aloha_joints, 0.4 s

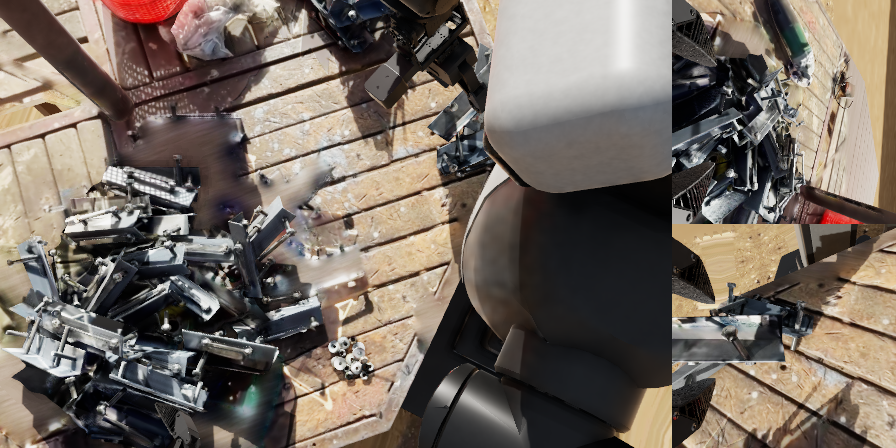R joints -66 -51 104 -116 -67 75 11, 154 -242 104, -40 -3 -92, 86 -35 -37, 74. L joints 15 8 43 -110 -14 29 -67, 376 453 208, 76 -28 -58, -35 -94 0, 92. Camera 171 210 1165, 7 -15 -99, -90 -45 0
[0.263, 0.141, 0.747, -1.927, -0.237, 0.501, -1.168, 1.00, -1.148, -0.881, 1.819, -2.017, -1.175, 1.317, 0.188, 0.80]

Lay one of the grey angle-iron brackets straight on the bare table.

[0.263, 0.141, 0.747, -1.927, -0.237, 0.501, -1.168, 1.00, -1.177, -0.868, 1.898, -1.998, -1.193, 1.254, 0.165, 0.79]
